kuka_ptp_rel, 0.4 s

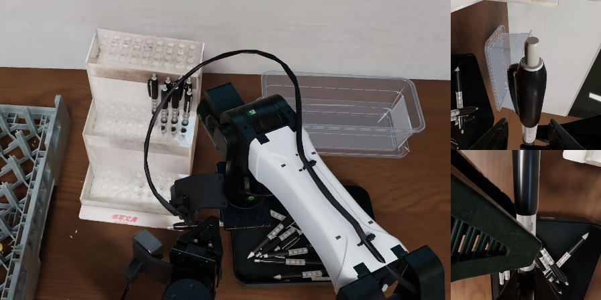R joints 26 110 100 -80 0 -69, 329 -103 169, -1 -1 -100, 100 8 -1, 9. L joints -59 102 36 54 -36 -104, 317 -65 163, 92 -35 -17, 19 4 98, 28. Camera 2 -7 879, 53 -10 -84, -4 -100 9

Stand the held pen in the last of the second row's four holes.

R: PTP_REL {A1 0.02, A2 0.00, A3 0.04, A4 -0.01, A5 0.07, A6 0.00}
R: GRIP(23.8)
L: PTP_REL {A1 -0.03, A2 -0.07, A3 -0.04, A4 -0.32, A5 0.07, A6 -0.30}
L: GRIP(0.0)
